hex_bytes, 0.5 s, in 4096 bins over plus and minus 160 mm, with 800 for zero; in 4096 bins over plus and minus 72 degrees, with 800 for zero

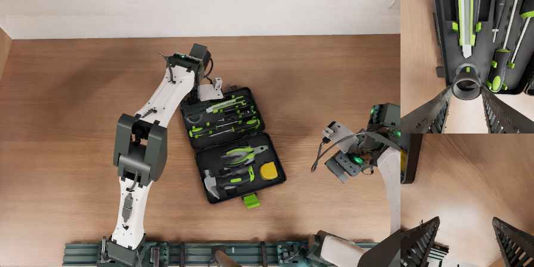R 387 767 215, 6 98 18, 76 -16 63, 93. L -42 819 396, 1 100 2, 29 2 -96, 50. Camera 886, -2 93 35, 100 2 0

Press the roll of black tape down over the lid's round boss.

80080080080080080000082580081280C800813E80
